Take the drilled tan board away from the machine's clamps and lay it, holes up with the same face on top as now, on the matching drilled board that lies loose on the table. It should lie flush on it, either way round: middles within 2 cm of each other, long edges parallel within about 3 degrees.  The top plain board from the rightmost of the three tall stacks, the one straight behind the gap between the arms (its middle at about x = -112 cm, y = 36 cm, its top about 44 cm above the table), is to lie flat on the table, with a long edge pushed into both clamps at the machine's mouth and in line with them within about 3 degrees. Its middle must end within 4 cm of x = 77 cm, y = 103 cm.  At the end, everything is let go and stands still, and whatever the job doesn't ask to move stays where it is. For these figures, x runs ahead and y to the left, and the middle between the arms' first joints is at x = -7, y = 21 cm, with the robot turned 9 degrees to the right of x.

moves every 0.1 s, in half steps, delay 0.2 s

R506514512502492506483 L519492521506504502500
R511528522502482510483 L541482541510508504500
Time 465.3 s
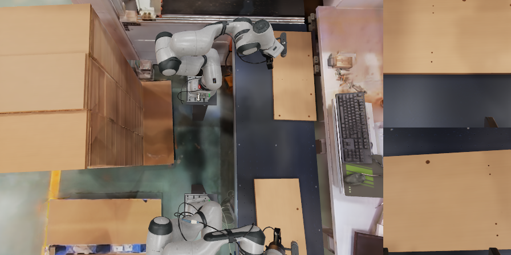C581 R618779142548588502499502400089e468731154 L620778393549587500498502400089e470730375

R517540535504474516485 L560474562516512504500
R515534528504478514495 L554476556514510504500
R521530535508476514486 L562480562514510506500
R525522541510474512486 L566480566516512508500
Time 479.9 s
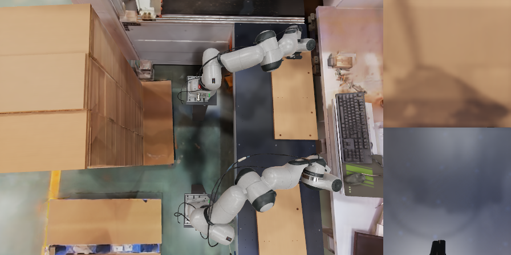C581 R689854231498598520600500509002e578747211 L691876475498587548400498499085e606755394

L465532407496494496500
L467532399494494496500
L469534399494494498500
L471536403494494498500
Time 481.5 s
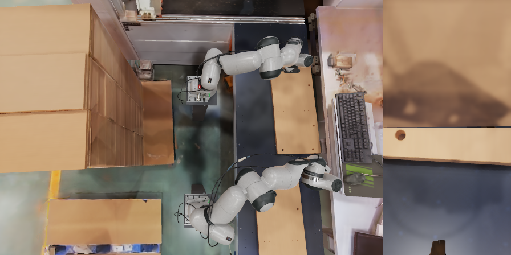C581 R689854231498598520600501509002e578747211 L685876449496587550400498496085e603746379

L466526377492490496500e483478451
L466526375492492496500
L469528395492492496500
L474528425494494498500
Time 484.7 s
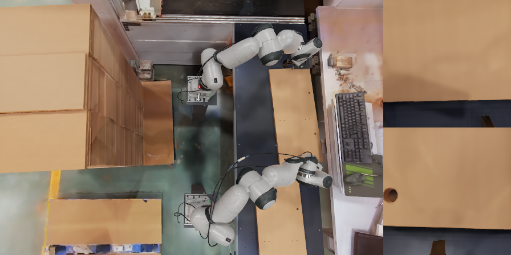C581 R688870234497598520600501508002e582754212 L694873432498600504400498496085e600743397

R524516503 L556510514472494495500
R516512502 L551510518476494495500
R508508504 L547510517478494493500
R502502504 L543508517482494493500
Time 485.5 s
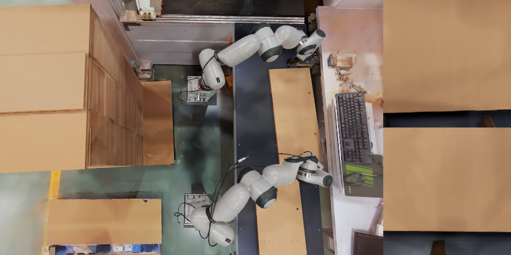C581 R692873235499598520600500506002e584758212 L702874430499598483400498497085e602753406

R496496496 L522508515494494496500
R496496496 L520504515496494496500
R496496498 L518504515496494496500
R494496498 L518504515496494496500
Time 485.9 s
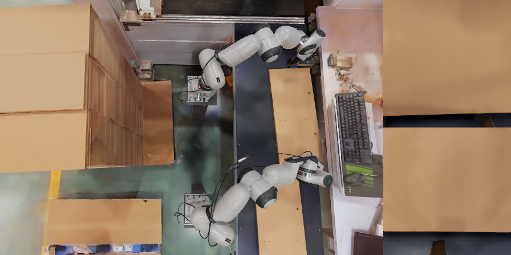C581 R692873235499598520600500506002e584758212 L703875429499598481400498497085e603755407

R494496498 L514504514496494496500
R494496498 L510504512
R494496498 L504502510
R494496498 L502500506
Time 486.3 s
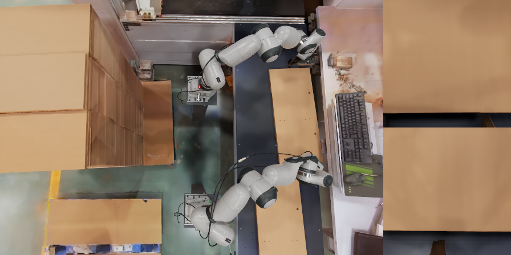C581 R692873235499598520600500506002e584758212 L705876430501598479400500495085e603756408

R494496498
R494496498
R496498500
R496500500
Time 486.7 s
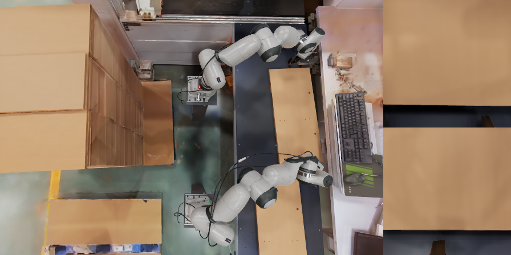C581 R692873235499598520600500506002e584758212 L706876431502598479400501494085e603757409

R496500502
R496502502
R496502502
hold
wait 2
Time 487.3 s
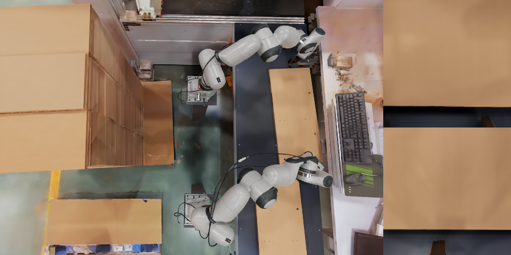C581 R691873235498598520600500505002e584758212 L706876431502598479400501494085e603757409

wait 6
R502498506 L496500494502500502500
R502500514502500498498 L494502488
R499504526 L494506484
R499506536504500500498 L496508484500500502500
R499510540 L499510482
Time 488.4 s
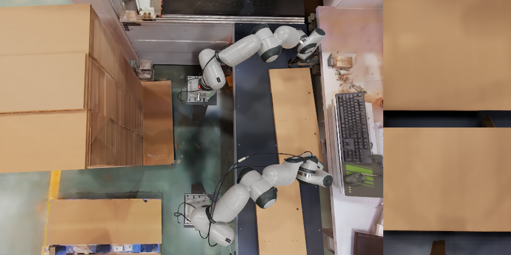C581 R691873235498598520600501506002e583758212 L706876430501598479400500495085e603757408

R501510540504502498498 L501512478498500502500
R501510544506502498498 L501516468
R498510554508502500498 L501518460496500502500
R496510562508502500498 L503522452
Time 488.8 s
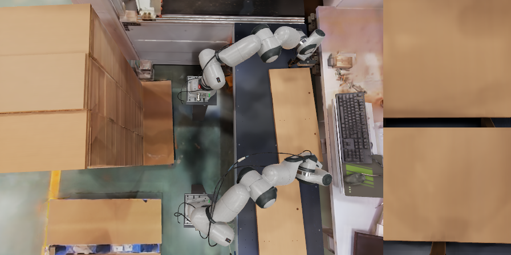C581 R690873237497598521600501507002e583758212 L706877429501598478400500495085e603757408

R494508570510502500498 L504524444494500502500
R492506578512502500498 L504524436492500502500
R487506586514502502498 L506526428490500502500
R481504589514504502498 L506526424490500504500
R473500593514504502498 L506526418490502504500
R459498593516506502498 L504526418490504504500
R445496592516508502498 L504524418490506504500
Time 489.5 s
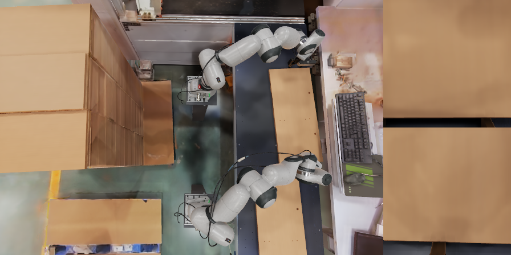C581 R690873237498598520600501508002e583757212 L705877429501598478400500495085e603757408

R427492592514510502498 L504522418490510504500
R413492591514512502498 L505522416490512504500
R405490591514512502498 L505522416490514504500
R403484591516514502498 L505520414488516504500
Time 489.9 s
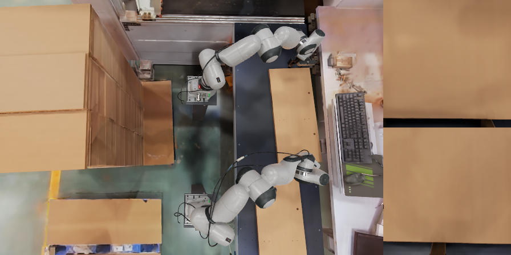C581 R686874238498598520600500506002e581755213 L705877429501598479400500495085e603758408

R403482591516514504498 L503518414488516504500
R405480591516516502498 L503518414488516504500
R409480593518516503498 L503518414488516506500
R409478593518516503498 L503516414488514506500
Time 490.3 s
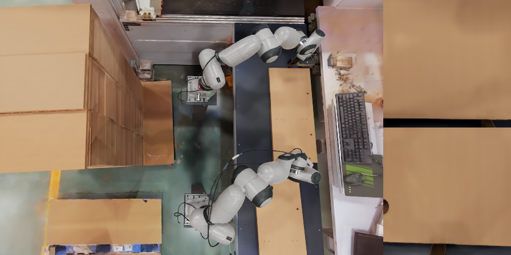C581 R675875238499598519600501502002e574749215 L705877429500598479400500500085e603758408

R411482595518516503498 L503516414488514506500
R413482597518516501498 L501516414488514506500
R415482597518516501498 L501514416488514506500
R411480603518520501498e446456498 L500514418488516506500
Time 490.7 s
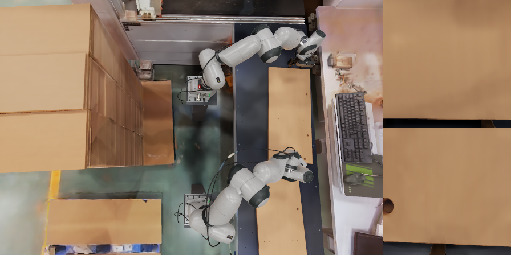C581 R665875239500598519600501498002e568743215 L705877428499598479400500505085e604758408

R397476609518520501498 L500512424490516506500
R395476609516518502498 L498512422488518508500
R399470609518520501498e438452492 L498510424490516508500
R411466609518518501498 L498510428490516506500
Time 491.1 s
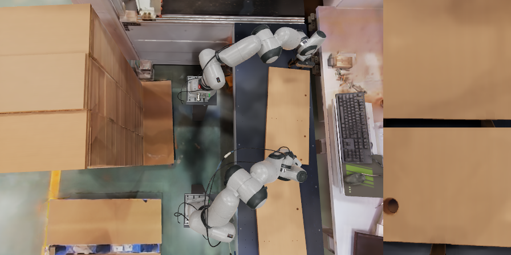C581 R657875240501598519600501494002e563738215 L705877427498598478400500509085e604758407

R417466608518516501498 L498514426490514506500
R429466606518518501498e456464489 L498516424488512506500
R421470612518520499498 L496516426490514506500
R421470612518518499498 L496516426490514508500
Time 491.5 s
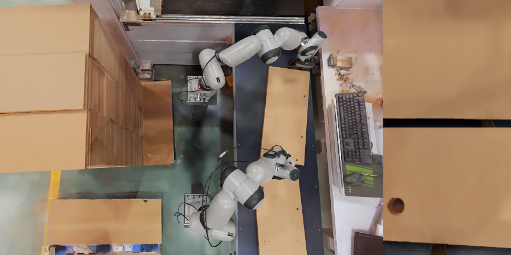C581 R647875242501598519599501490002e558734215 L705877426497598478401500514085e604759407

R427468608518518499498 L494520424488514508500
R423462614520524499498e452464485 L494520426490514508500
R426460620522526499498e452466487 L494520434490514506500
R416462626520524497498 L494518438490516506500
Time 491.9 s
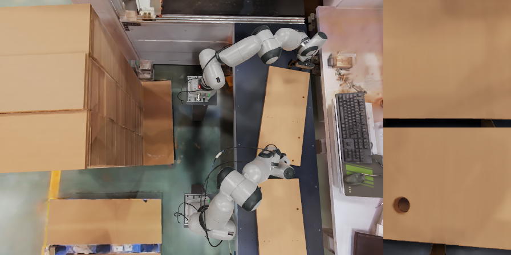C581 R640875242501598518599501489002e554731214 L705877424496597478402500518085e604759407

R424460620518518499498 L492518434490514508500
R439462612518518497498 L490518432490512508500
R445454610518524497498e463474483 L492518432490512508500
R434454616518524497498 L490518434490512508500
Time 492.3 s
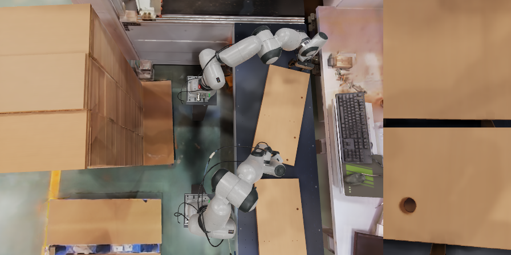C581 R629875247502598518599501484002e549728213 L705877425495598479403500523085e604760407

R434454618518524497498e456474485 L490518434490514508500
R428454624518526495498 L490518436492514508500
R436454620518522495498 L488518436490514508500
R451454611516520494498 L488518432490512510500
